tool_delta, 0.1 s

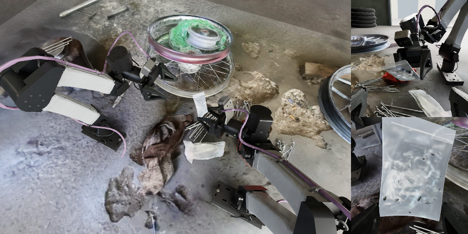R 112 541 272, -77 28 58, 63 21 75, 59. L -23 468 341, 90 -3 -44, -44 -2 -90, 81. Camera 714, 0 90 44, 100 0 0

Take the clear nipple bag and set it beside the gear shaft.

R552474525523522475459 L500500500500500500501
